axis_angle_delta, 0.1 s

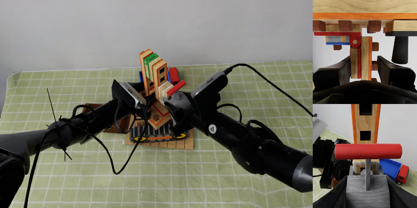R 326 -22 234, 71 61 -35, 66 -75 1, 41. L 402 44 179, 65 -74 -19, 75 66 -1, 42. Camera 13 -3 711, 54 5 -84, 1 -100 -5

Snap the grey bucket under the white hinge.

right position: -0.1 0.0 -0.2; rotation: -0.28 0.83 0.48 0.4; gripper: 2.7
left position: 0.0 0.0 0.1; rotation: 0.37 -0.64 -0.67 0.5; gripper: 3.1
